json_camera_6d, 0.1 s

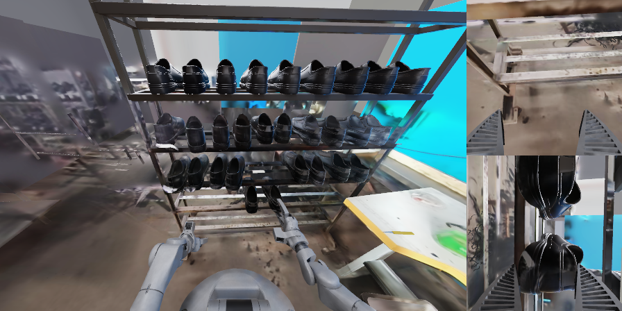R 273 313 817, -10 -39 92, -2 -92 -39, 90. L -215 490 786, -1 44 90, 100 2 0, 119. Base. Camera 559, 1 -84 -54
{"right": {"position": [0.273, 0.313, 0.817], "rotation": [-0.995, 0.058, -0.087, -0.019, -0.919, -0.393], "gripper": 0.090}, "left": {"position": [-0.215, 0.490, 0.786], "rotation": [0.013, -0.900, 0.437, 1.000, 0.015, 0.002], "gripper": 0.119}, "base": [0.000, 0.000, 0.000]}

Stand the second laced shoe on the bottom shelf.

{"right": {"position": [0.273, 0.313, 0.819], "rotation": [-0.995, 0.058, -0.087, -0.019, -0.920, -0.392], "gripper": 0.049}, "left": {"position": [-0.215, 0.490, 0.786], "rotation": [0.013, -0.899, 0.437, 1.000, 0.015, 0.002], "gripper": 0.119}, "base": [0.000, 0.000, 0.001]}
